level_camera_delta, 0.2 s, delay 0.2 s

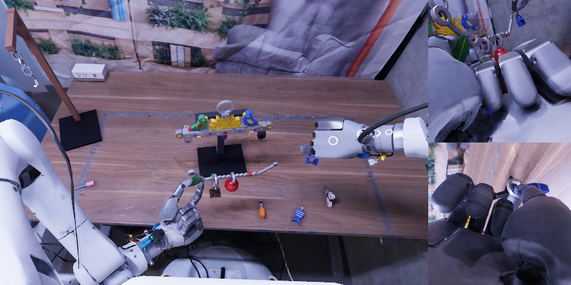R 267 597 407, 9 80 59, 95 11 -29, 2, tips -42 -159 233, -42 -168 234, -19 -135 143, 4 -133 146, 21 -137 140. L -50 659 338, 50 -67 55, 76 65 10, 22, tips -78 151 215, -80 184 217, -35 141 113, -14 141 110, 7 145 107. Camera 881, 0 81 58, 100 0 0

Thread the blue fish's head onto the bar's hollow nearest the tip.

R467494484519477480498t500500500m500500500r500500500 L500500500500500500478t500499500i500501500r500500500l500500500
